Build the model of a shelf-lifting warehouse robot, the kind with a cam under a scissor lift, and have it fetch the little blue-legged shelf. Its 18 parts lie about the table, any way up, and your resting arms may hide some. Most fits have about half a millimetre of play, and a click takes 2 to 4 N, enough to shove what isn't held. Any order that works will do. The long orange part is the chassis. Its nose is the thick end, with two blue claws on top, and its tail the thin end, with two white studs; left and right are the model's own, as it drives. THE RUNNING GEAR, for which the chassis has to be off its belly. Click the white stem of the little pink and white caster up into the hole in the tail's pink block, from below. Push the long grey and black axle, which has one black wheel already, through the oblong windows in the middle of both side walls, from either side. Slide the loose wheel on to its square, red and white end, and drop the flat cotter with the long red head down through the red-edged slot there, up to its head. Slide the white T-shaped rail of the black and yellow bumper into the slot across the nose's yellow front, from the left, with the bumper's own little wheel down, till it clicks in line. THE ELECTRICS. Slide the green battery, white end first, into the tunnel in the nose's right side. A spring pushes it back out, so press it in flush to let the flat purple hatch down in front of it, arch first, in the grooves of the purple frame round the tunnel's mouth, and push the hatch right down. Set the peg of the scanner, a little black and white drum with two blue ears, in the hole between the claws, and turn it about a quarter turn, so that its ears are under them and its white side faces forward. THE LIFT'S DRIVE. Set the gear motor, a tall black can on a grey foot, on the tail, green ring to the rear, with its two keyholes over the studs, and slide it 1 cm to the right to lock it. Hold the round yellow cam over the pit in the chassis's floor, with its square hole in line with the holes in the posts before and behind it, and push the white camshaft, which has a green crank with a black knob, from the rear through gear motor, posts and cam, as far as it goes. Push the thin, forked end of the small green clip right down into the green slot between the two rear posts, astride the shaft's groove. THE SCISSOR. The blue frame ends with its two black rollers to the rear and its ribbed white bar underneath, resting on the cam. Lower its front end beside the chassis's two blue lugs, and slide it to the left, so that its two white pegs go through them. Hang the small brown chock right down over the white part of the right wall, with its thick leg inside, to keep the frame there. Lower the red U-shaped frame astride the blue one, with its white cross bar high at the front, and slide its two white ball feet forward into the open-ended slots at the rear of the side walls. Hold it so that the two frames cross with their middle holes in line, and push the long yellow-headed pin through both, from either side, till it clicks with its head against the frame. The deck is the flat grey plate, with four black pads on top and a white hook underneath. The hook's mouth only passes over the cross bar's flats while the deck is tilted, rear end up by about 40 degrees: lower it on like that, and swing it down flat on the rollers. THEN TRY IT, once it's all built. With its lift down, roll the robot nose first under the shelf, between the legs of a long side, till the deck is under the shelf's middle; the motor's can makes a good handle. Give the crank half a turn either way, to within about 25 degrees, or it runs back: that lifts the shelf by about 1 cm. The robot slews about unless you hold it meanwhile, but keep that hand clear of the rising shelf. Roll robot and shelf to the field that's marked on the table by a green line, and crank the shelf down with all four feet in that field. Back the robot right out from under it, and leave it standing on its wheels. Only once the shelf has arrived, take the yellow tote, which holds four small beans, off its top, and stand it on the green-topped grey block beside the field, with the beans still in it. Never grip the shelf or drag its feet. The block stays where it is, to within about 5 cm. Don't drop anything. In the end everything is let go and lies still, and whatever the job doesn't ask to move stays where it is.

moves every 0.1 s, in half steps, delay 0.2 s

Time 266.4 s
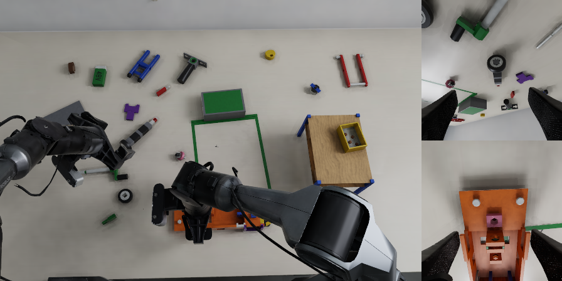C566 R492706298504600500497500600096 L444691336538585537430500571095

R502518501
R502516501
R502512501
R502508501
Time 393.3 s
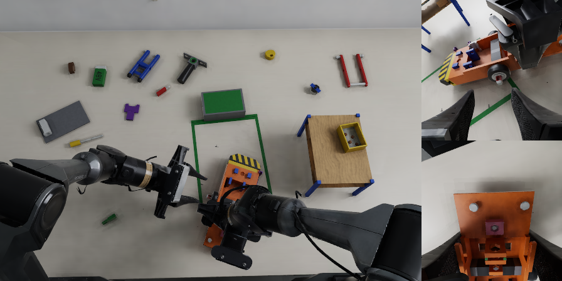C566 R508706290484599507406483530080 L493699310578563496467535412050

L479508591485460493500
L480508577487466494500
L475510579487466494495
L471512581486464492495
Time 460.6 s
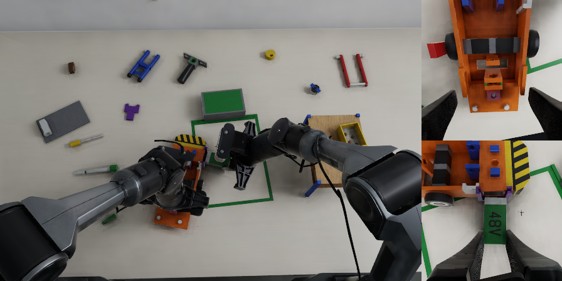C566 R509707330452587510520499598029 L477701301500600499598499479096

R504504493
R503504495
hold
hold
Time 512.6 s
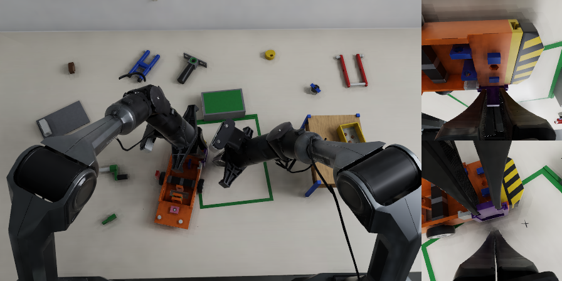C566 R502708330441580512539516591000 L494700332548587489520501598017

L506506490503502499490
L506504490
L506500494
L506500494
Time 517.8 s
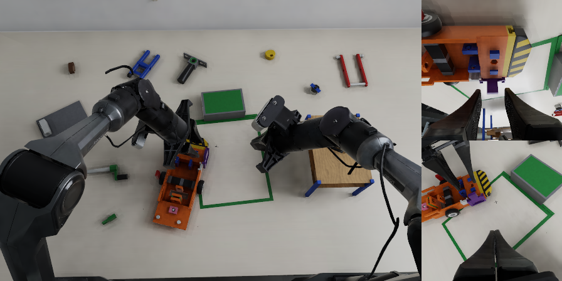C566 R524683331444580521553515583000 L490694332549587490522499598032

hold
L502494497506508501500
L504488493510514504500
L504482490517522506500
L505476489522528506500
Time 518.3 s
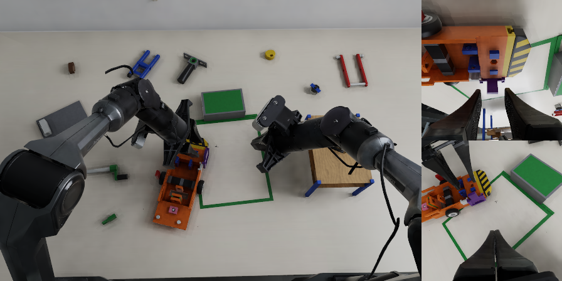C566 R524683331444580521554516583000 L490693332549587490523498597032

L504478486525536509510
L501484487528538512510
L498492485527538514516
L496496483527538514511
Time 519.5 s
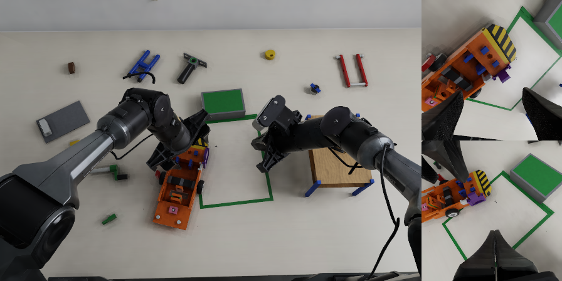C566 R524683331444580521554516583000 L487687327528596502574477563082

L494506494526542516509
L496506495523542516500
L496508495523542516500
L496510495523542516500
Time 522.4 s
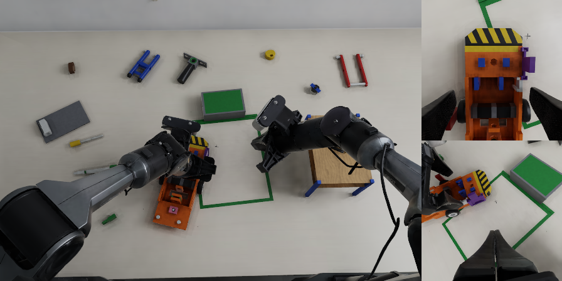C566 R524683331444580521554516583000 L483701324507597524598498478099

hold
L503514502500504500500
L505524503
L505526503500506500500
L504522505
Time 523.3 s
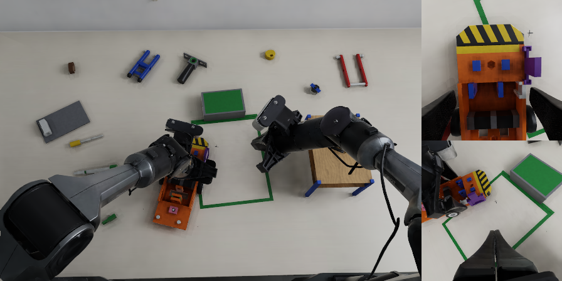C566 R524683331444580521554516583000 L484706325507597524597499475099

L500514504
L500512504
L500508504
L500504504
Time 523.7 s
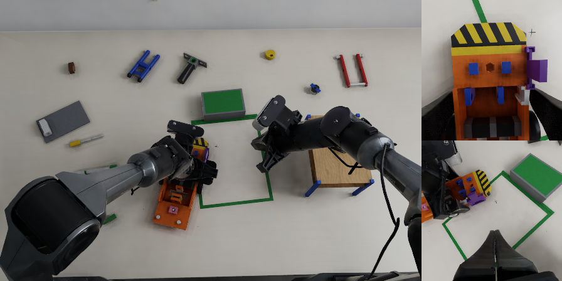C566 R524683331444580521554516583000 L484708325508597524597499475099

L499502502500498500460
L499500502501498498460
L501498503501498498460
L499500502500498500460
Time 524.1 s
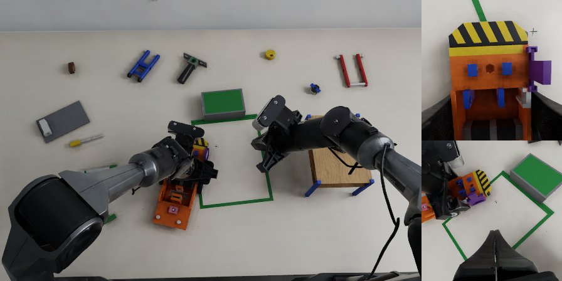C566 R524683331444580521554516583000 L484709325508597524597499474083

L499500502500498500460
L500500500500498500460
L500500500
hold
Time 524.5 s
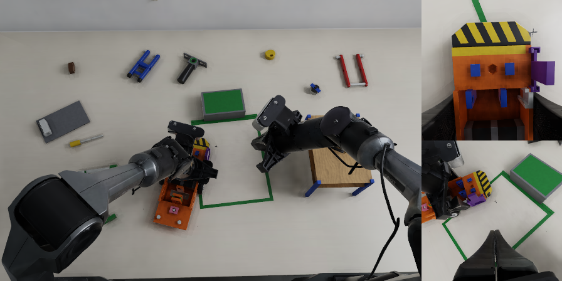C566 R524683331444580521554516583000 L484709325508597524597499474080

hold
hold
hold
hold
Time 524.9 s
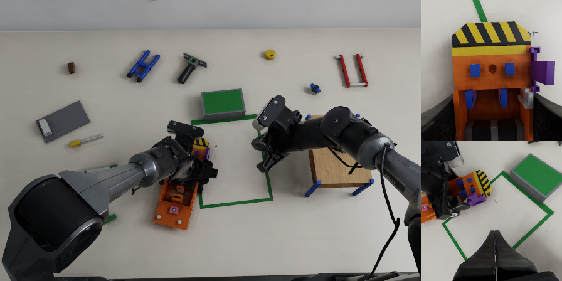C566 R524683331444580521554516583000 L484709325507597524597499475080

hold
L502490504501500498490
L504480505
L508472510503512499490
L512462515502522501490
L519458523503536502490
L524456529502542501490
L528458531503546499490
L528460531503546499490
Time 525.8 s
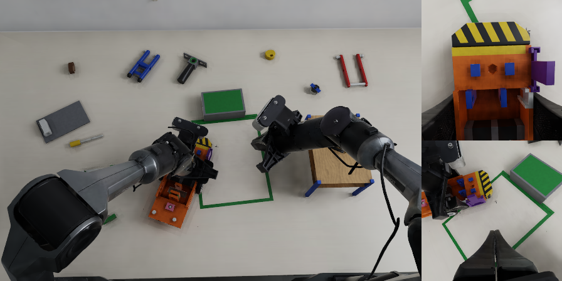C566 R524683331444580521554516583000 L485707327508597522593501463080

L527466528503546499490
L527468528503546499490
L526472526501548498490
L526474526501548498490
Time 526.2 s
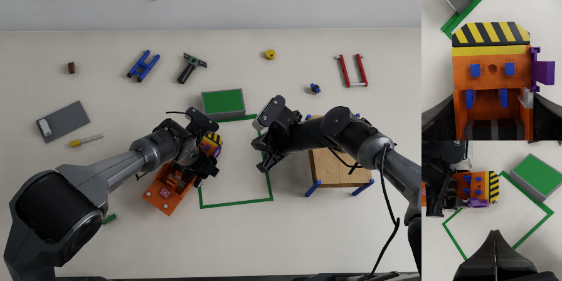C566 R524683331444580521554516583000 L488704330511597520580503440080

L526476523502548497490
L526478523502548497490
L526482523500548496490
L526486523501548494490
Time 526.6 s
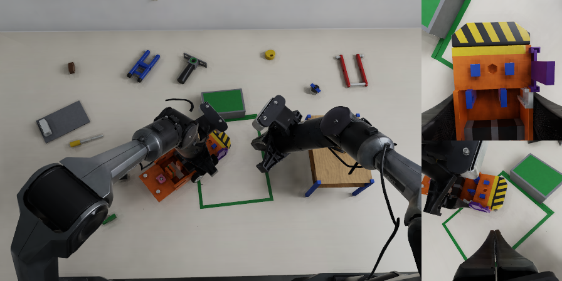C566 R524683331444580521554516583000 L491703333515598515561503421080

L525488520501548494490
L526490519500546493490
L526490519501546491490
L526490519502548489490
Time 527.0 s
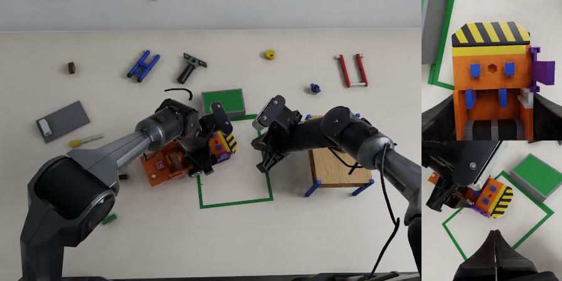C566 R524683331444580521554516583000 L494705336519598509537502407080

L524494517502542489490
L523498516504536490490
L519500512504522490490
L516498508503510492490
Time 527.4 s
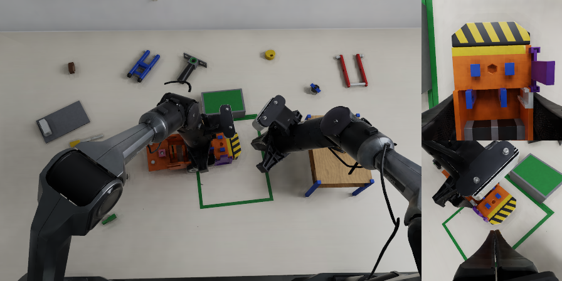C566 R524683331444580521554516583000 L496708338522597503513500401080

L512492507503502492490
L509492508501500494490
L507490507501500494516
L507490507500500496516
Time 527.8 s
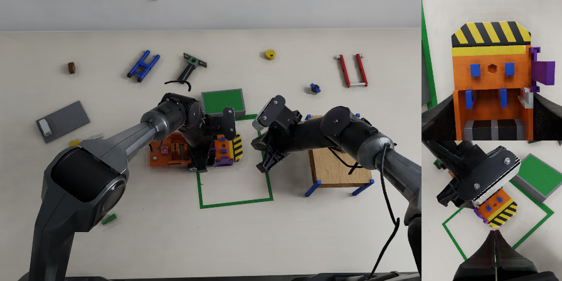C566 R524683331444580521554516583000 L498709338524597502506501400080

L506490506500500496514
L506490506
L505494503
L503494502
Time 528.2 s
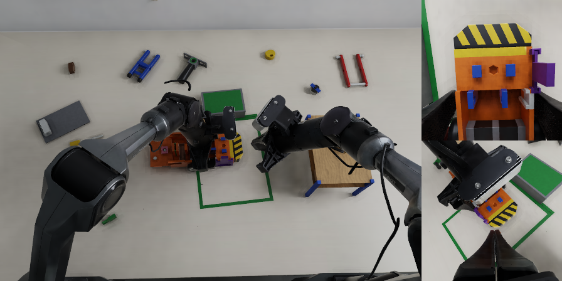C566 R524683331444580521554516583000 L498709339525597502506501400095

L502496501
L498496496
L494496494497500501500
L487472494
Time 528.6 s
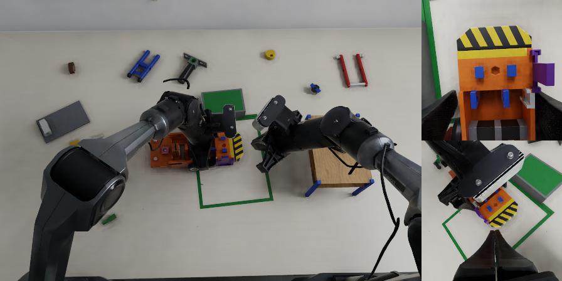C566 R524683331444580521554516583000 L499708339527596503506501400095

L481448493
L483452494
L490466496
L494486499
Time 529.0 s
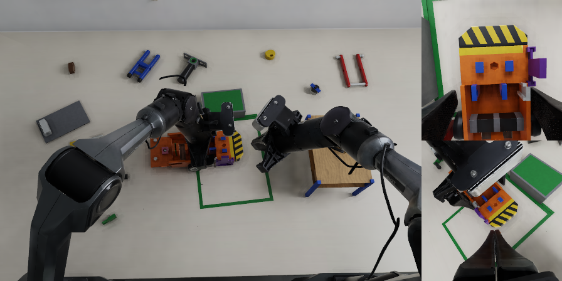C566 R524683331444580521554516583000 L497705339527596502507500400095

L495492497
L495492497
L497494498
L496494500
L497498498
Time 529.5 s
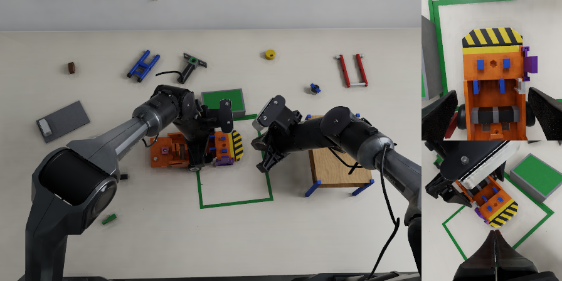C566 R524683331444580521554516583000 L497702339527596502506500400095

hold
hold
hold
hold
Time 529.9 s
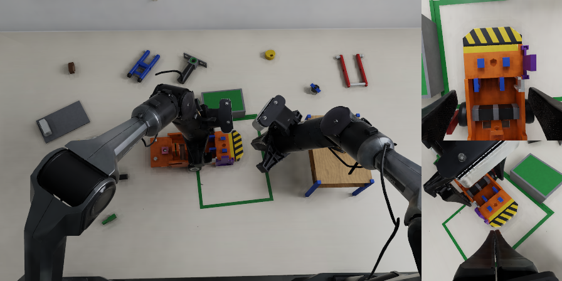C566 R524683331444580521554516583000 L496702339527596502506500400095

hold
L498492499
L496484500
L490472508501496498500
L486460519503490495500
L483462546507478488500
L483466569512468484500
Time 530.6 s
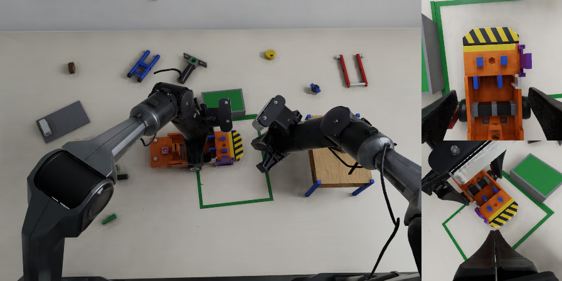C566 R524683331444580521554516583000 L496699339527596502507500400095

L484474582513462480491
L489476590515458476491
L490480592515458476485
L488486591515456476490
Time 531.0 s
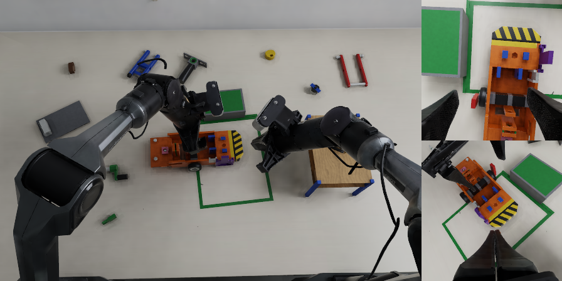C566 R524683331444580521554516583000 L492695347531594510522504402089

L485496592515456476484
L485502592513456475489
L484506594513456475484
L483508593513456475488
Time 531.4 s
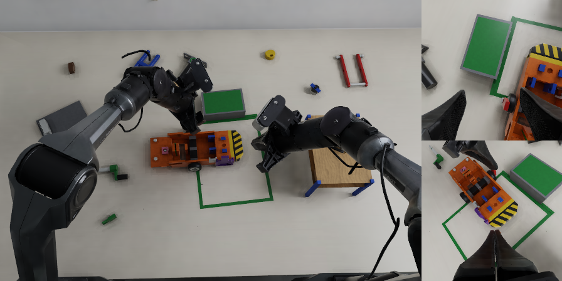C566 R524683331444580521554516583000 L489692360538589525544507410070

L480514593515456476486
L480518593515456476491
L478524592514458478500
L480524586513460480500
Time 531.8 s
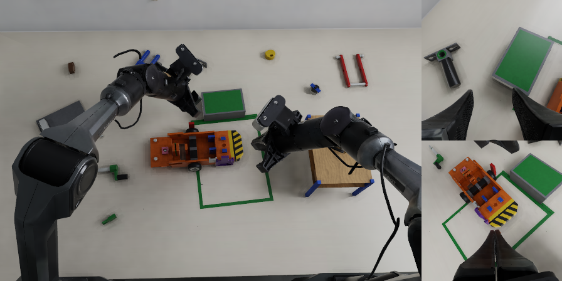C566 R524683331444580521554516583000 L486694373540583540563507423051

L481520568511468483500
L484516556509472485500
L486514550508476486500
L488514546507478488500
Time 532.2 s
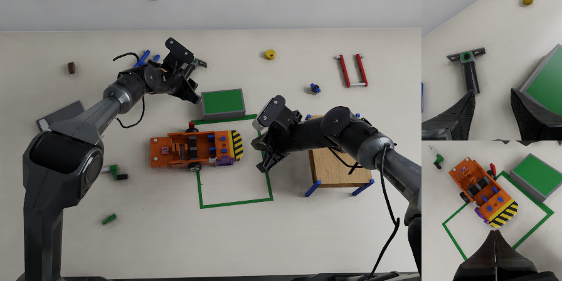C566 R524683331444580521554516583000 L484698384539577551577504436048

L488512542508480491500
L489508533507484493500
L489508529506486494500
L489508529504488493500
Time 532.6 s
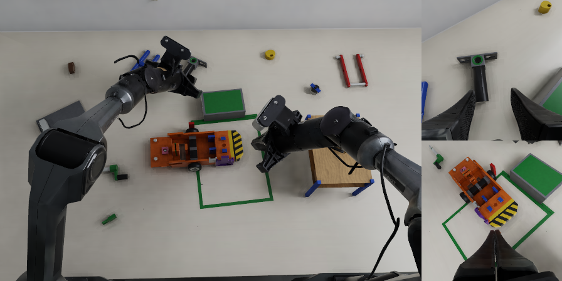C566 R524683331444580521554516583000 L483700389537574557582502443048

L489508529504488493500
L488510530504486493500
L488510530506486494500
L490506524506488494500
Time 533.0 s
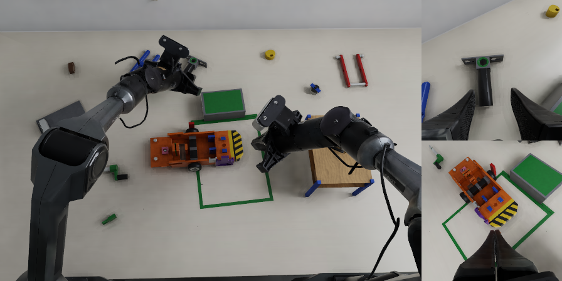C566 R524683331444580521554516583000 L482702391536572559585501447048

L491504518505492496500
L493502515504496498500
L493502512
L493504512
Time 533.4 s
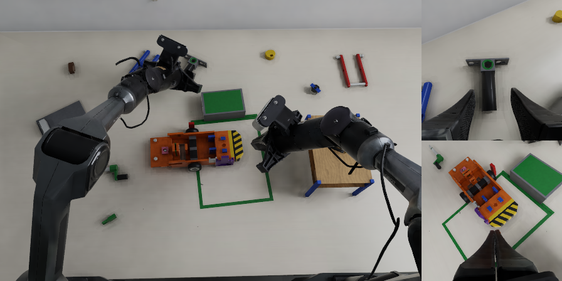C566 R524683331444580521554516583000 L482702393536571561587499450048

L493504512
L494502510
L496500507
L498498503
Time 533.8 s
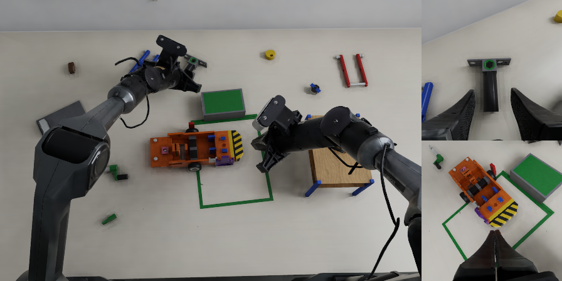C566 R524683331444580521554516583000 L481703394536570561587499450048

hold
hold
hold
L509508508496500502492
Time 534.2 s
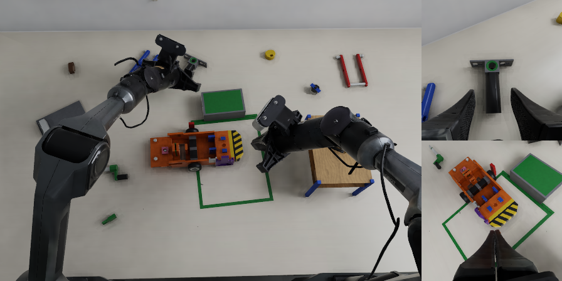C566 R524683331444580521554516583000 L480703394535570562587500451048

L515514514493500503492
L516516512491502504500
L516522505491504504500
L513524501492504502500
L513524501494502501500
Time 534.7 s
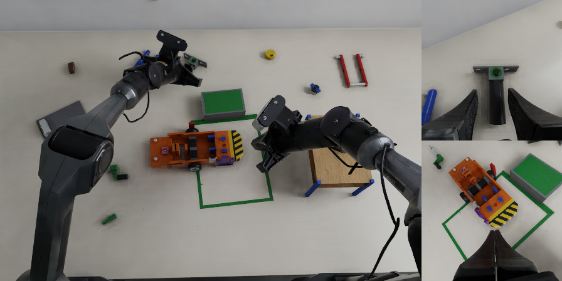C566 R524683331444580521554516583000 L481703398534570562588500452041

L513522501
L512518500
L513516498
L514516497
